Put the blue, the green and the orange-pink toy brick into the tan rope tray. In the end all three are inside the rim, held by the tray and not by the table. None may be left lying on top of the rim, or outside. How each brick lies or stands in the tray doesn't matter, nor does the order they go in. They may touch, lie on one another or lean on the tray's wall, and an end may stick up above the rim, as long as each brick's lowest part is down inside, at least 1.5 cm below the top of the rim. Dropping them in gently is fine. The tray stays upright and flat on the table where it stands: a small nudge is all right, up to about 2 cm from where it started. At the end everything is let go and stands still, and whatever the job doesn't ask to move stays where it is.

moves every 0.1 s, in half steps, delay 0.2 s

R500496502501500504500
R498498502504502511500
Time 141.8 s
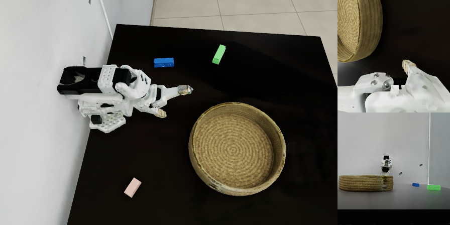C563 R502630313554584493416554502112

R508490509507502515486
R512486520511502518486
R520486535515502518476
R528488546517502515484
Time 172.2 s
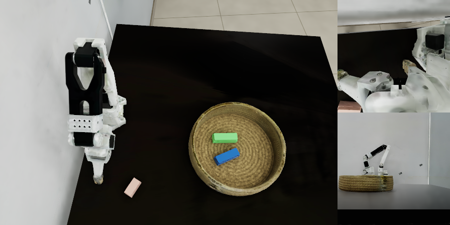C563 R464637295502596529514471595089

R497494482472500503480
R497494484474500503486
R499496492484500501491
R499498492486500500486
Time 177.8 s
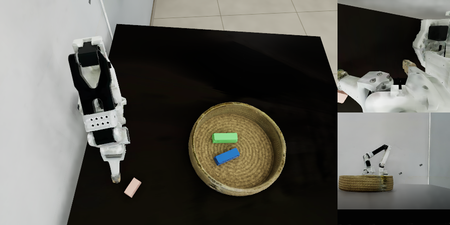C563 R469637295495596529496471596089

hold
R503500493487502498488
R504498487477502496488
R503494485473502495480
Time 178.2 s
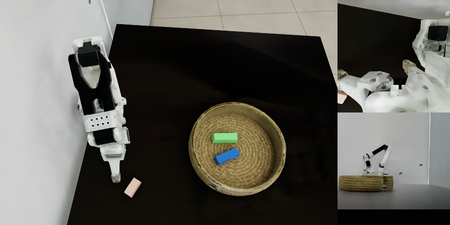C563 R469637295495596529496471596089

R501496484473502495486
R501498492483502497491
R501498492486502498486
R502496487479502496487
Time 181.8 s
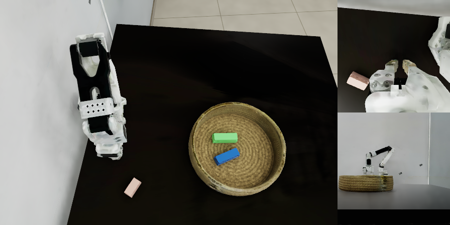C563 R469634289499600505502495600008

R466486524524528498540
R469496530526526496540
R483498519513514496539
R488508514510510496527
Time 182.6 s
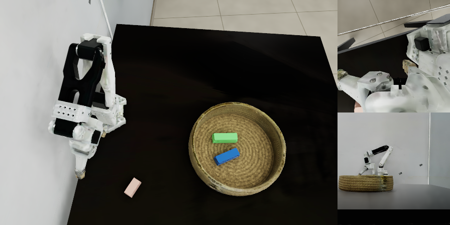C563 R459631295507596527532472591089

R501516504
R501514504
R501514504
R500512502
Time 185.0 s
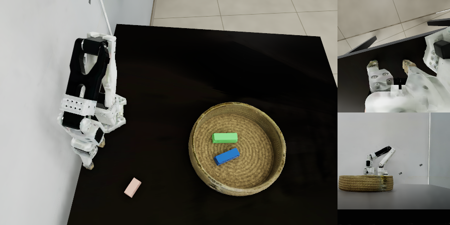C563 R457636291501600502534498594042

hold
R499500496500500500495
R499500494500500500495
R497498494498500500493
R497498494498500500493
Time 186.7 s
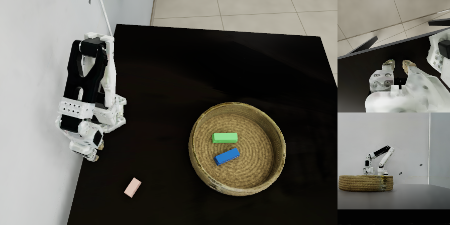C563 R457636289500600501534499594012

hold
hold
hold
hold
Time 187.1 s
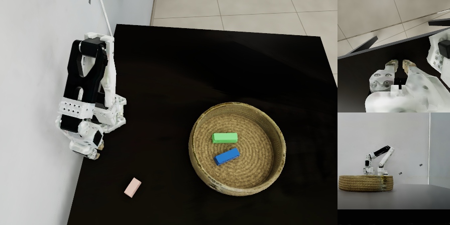C563 R457636289500600501534499594008

R507488505504492499500
R514478508508484499500
R522474508508474499513
R530476511512468498513
R535482514514466498536
R537488516514464500529
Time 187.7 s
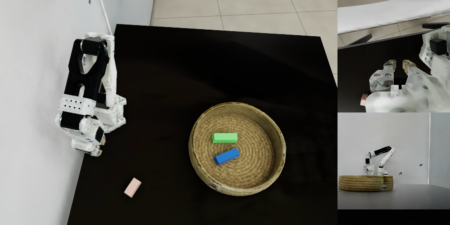C563 R459633291502600507526493596011

R537492516514464502540
R535496516513466504531
R533500516513468506536
R533504516514468508523
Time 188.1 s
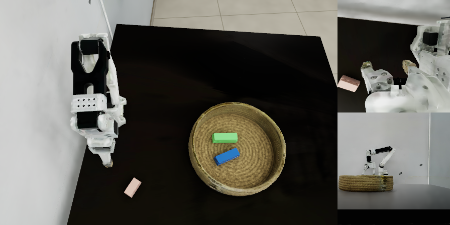C563 R466630294499598517499483598053

R527510514511472506512
R520514513509476507500
R513508506505488505500
R504512501
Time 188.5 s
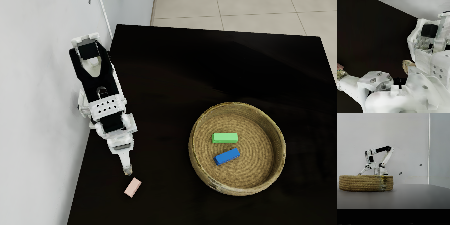C563 R473631298489596527476471593089

R502516500
R500514502
R500514502
R500514502
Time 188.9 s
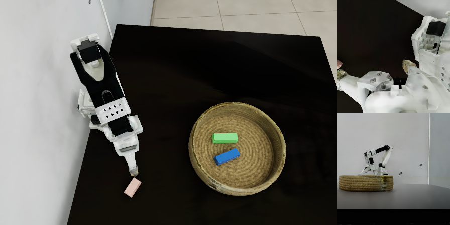C563 R474633297488596527474471592089

R500512502
R500512502
R500512502
R500506502
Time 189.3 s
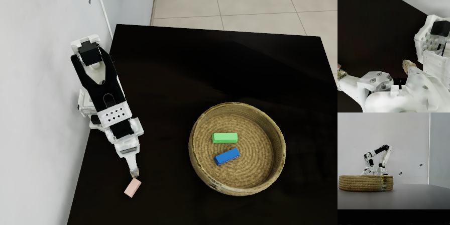C563 R474636297488596527474471592089

hold
hold
hold
R503500495489500496488
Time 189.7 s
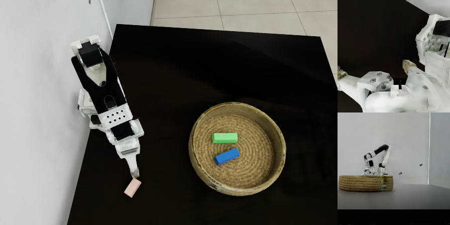C563 R474637297488596527474471592089

R506496487478502490488
R507494483474502488479
R505496483474502488486
R503498491484502493491
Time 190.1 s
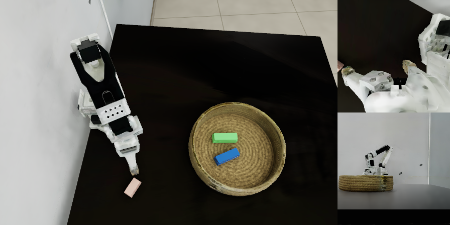C563 R475637296492598518473480594077

R503498491487502494486
R505496485480502491487
R504496489484502493492
R503498491495502497486
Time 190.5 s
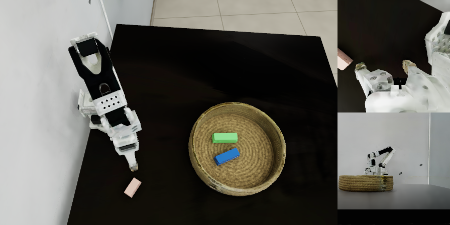C563 R476636294498600505472495596059

R502500487498502500487
R502500489500502500491
R501498492
R499498496
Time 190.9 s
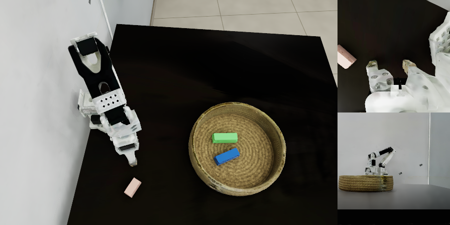C563 R476636293499600502472498596043

hold
R499500496
R499498496
R499498496
hold
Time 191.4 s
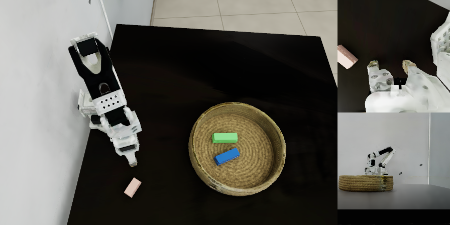C563 R477636292499600502473498596042

hold
R499498496498502500495
R501498494498502500495
R501500492500502500493
R501500492500502500493
R501498494498502500493
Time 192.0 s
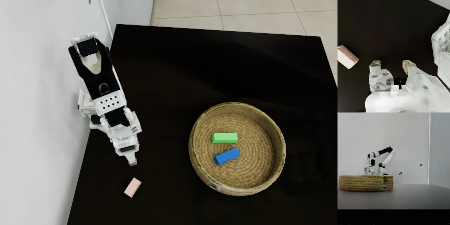C563 R477636291499600502473498596037

R499498496498502500493
R500500498500500500493
R500500498500500500493
R500500498500502500493
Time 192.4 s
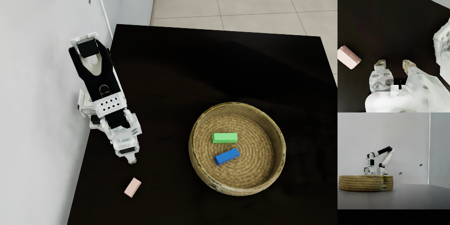C563 R477636291499600502474498596029

R500500498498500500493
R500500498498500498493
R500500500500502500493
R500498498500502500493
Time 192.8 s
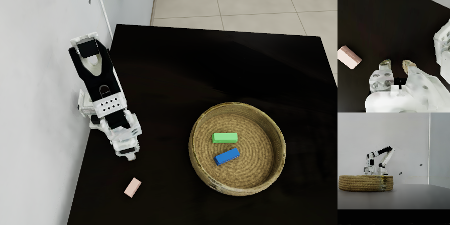C563 R477636291499600502474498596020

R500500498500500500494
hold
hold
hold
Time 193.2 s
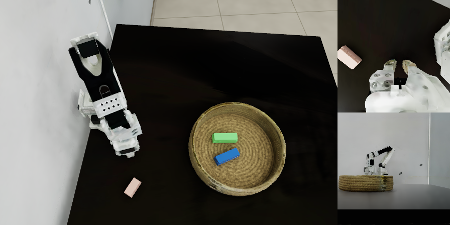C563 R477636290499600501474498596011

hold
R492486501504508501500
R484472503511514504500
R471470509517522505539
R463472510519526505539
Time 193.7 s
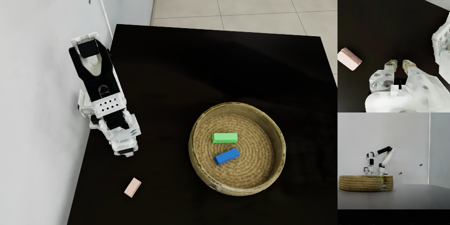C563 R476635290499600503476497597009

R462484515521528502540
R463496521523528502540
R478500516516516499539
R488508512512510500526
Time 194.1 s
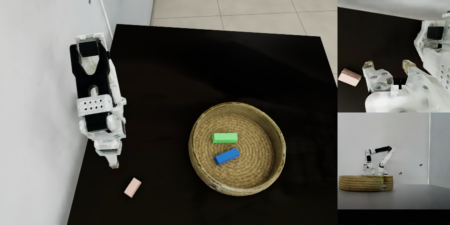C563 R468630293498598519499481598057

R484514515514514500511
R488510512512510498500
R497514505
R500518502
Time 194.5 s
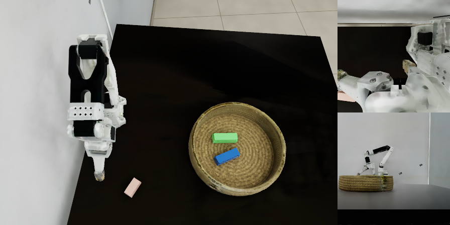C563 R465631295501596528509472596090

R501514504
R500514502
R500516502
R501512504
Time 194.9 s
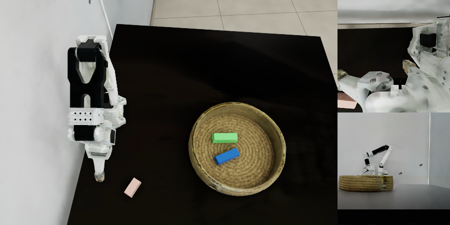C563 R464634295501596529510471595090

R501510504
R500510502
R500506502
hold
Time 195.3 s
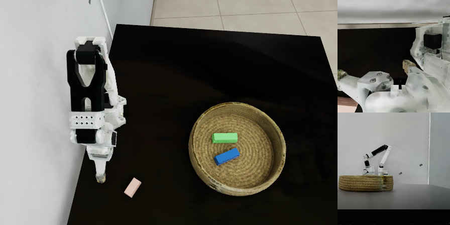C563 R464637295501596529510471595090

hold
hold
hold
R499500496488498500488
R500496486476500500488
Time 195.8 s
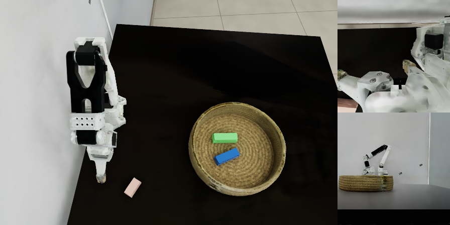C563 R464637295501596529510471595090

R499494482472500501479
R499494482472500501486
R498496490484502501491
R498498490486502500486
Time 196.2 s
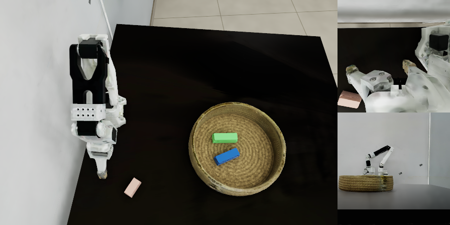C563 R464636293501599515509485599071

R500496486478500502487
R500496490484500501491
R498498490494502501486
R498500486498502500488
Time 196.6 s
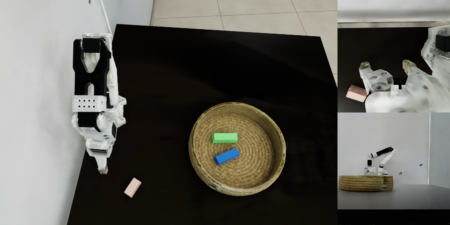C563 R464636291500600502510498600055

R498500488498502500492
R499498494
R499498496
R499498496
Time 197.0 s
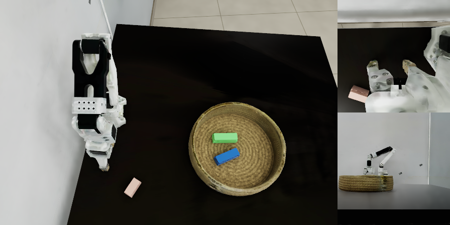C563 R464636290500600502510498599042

R499498496
hold
R499498496
R499498496
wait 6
R500498498500500500495
R499498496500500500495
R499500496500500500493
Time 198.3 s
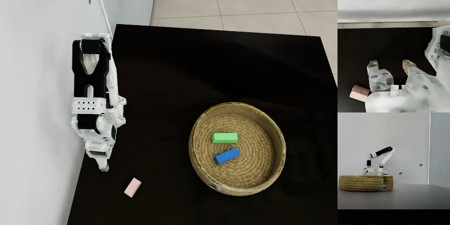C563 R464636290500600501510499599042

R499500494500500500493
R499500496500500500493
R500500498500500500493
R502500500500500500493
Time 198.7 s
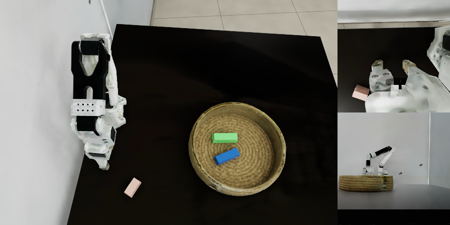C563 R464636289500600501511499599034

R500500500500500500493
R500498500500498500493
R500500500500500500493
R500500500500500500493
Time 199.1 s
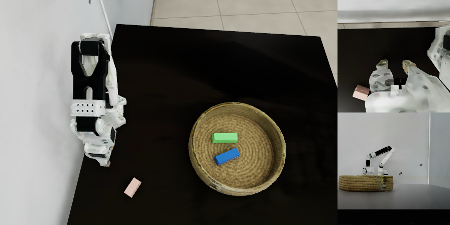C563 R464636288500600501511499599024

R500500502502500500493
R500500502502500500493
R500500502500500500494
R500500500500500500495
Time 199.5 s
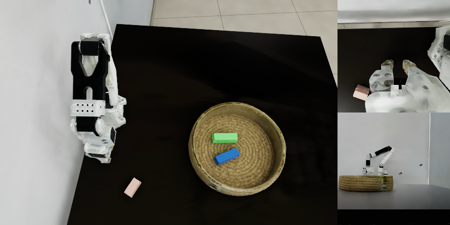C563 R464636288500600501511499599015

hold
hold
hold
hold
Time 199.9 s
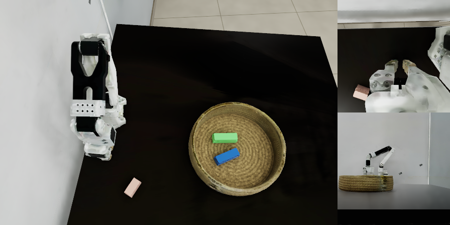C563 R464636288500600501511499599008

hold
R507490507504490499500
R512478512508482501500
R522474519512474500513
R528476523514468500513
R529482525514464502536
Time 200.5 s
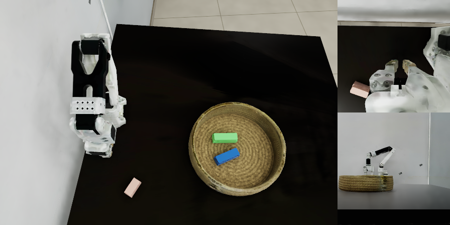C563 R465633290500600506504494600009

R531488527515464503529
R531494529513464506540
R530496529513464506531
R527500528512466508536
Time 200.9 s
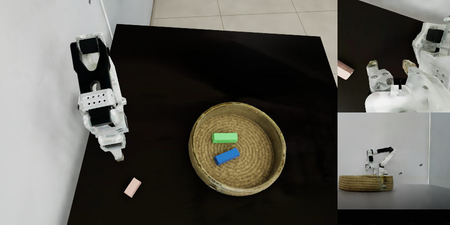C563 R471630295496599516479483596048

R527504526512466510523
R520510523510472512512
R516514520508476511500
R510510510503486506500
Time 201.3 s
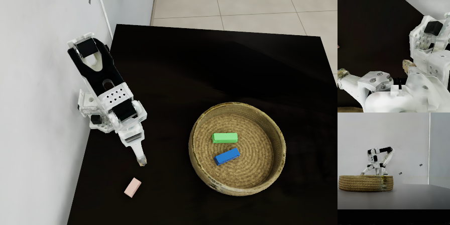C563 R477630301485596522457474587088

R503512506
R500516502
R498514502
R499514504
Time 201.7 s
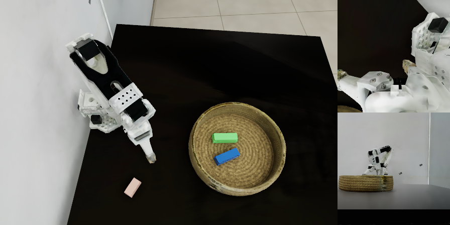C563 R479633302482596521451472583089

R499516504
R499514504
R499510504
R498510502
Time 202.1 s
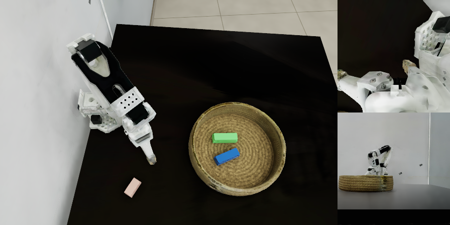C563 R479635302482596521451472583089

R498508502
R499504504
R499502504
R499502504
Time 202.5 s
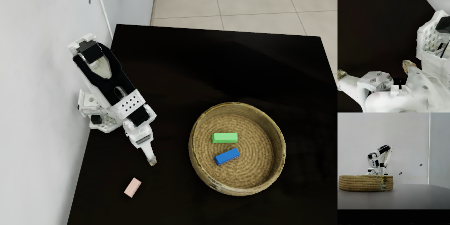C563 R479637302481596521451472583089

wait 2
R504498497493500493488
R508496490483502485488
R510496486478502481479
R508496486478502481486
